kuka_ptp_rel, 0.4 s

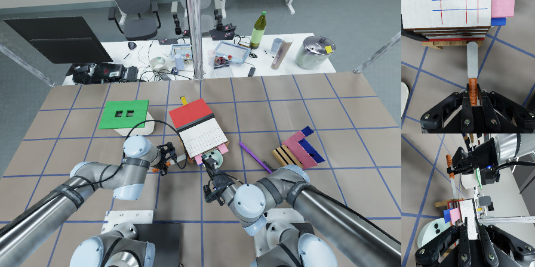R joints 116 -99 138 -19 83 99, 341 -25 178, 79 51 -35, 39 1 92, 21. L joints -99 -84 -135 -50 89 57, 334 181 98, 1 -2 -100, -91 -41 0, 21. Camera 181 -34 810, 42 3 -91, -2 -100 -5

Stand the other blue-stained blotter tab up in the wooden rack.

R: PTP_REL {A1 11.17, A2 2.66, A3 -0.91, A4 0.44, A5 16.39, A6 0.81}
R: GRIP(21.5)
L: GRIP(0.0)
